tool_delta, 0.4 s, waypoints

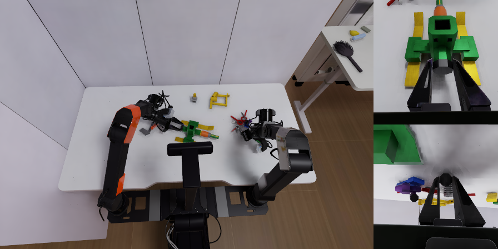R 304 904 462, -27 87 42, -86 -2 -51, 18. L -19 877 475, 90 38 -24, -26 1 -97, 29. Camera 921, 1 87 49, 100 -1 0

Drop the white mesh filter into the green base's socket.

R500500502500500500482 L500500500500500500494
